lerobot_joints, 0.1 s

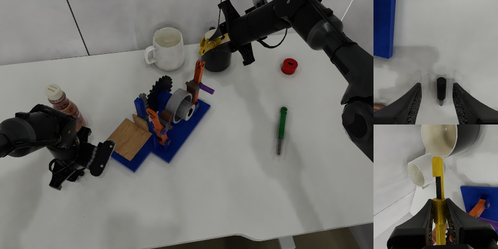R joints 9 129 -116 35 53 49, 544 -99 172, 40 55 -73, -65 -39 -65, 16. L joints -16 106 -56 12 41 87, 311 247 28, 6 11 -99, -92 38 -1, 42. Camera 24 15 687, 50 -4 -86, -8 -100 0
{"right_j1.pos": 9.4, "right_j2.pos": 128.5, "right_j3.pos": -116.4, "right_j4.pos": 35.1, "right_j5.pos": 53.1, "right_j6.pos": 49.4, "right_grip.pos": 16, "left_j1.pos": -16.1, "left_j2.pos": 106.0, "left_j3.pos": -55.5, "left_j4.pos": 12.3, "left_j5.pos": 41.4, "left_j6.pos": 87.4, "left_grip.pos": 42}

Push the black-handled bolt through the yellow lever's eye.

{"right_j1.pos": 9.4, "right_j2.pos": 128.5, "right_j3.pos": -116.4, "right_j4.pos": 35.1, "right_j5.pos": 53.1, "right_j6.pos": 49.4, "right_grip.pos": 0, "left_j1.pos": -16.0, "left_j2.pos": 107.0, "left_j3.pos": -54.3, "left_j4.pos": 12.7, "left_j5.pos": 40.0, "left_j6.pos": 86.1, "left_grip.pos": 42}
